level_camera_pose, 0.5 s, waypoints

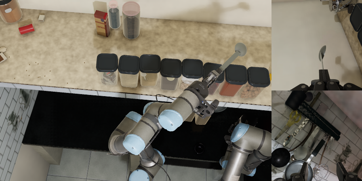R 688 1776 705, 38 -23 90, 71 -56 -44, 50. L 324 990 599, 70 12 71, -16 99 -2, 2. Camera 2228, 0 89 46, 100 0 0
R672944426538477590571444456050 L581748400570512571484599498002

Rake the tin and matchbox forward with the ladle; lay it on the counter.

L543725425537490592471593522000
